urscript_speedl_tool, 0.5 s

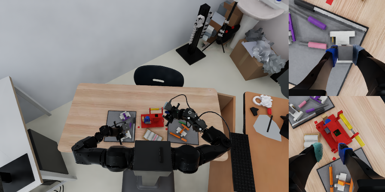R 113 1004 408, -57 75 34, 52 1 85, 23. L -161 1165 330, 47 87 17, 35 -1 -94, 20. Camera 1246, -2 88 47, 100 2 0

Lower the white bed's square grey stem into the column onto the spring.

speedl(in_tool([0.000, 0.000, 0.000, 0.00, 0.00, 0.00]), a=5) # right
rq_move(189) # right
speedl(in_tool([0.039, 0.001, -0.070, -0.01, -0.01, 0.00]), a=5) # left
rq_move(255) # left
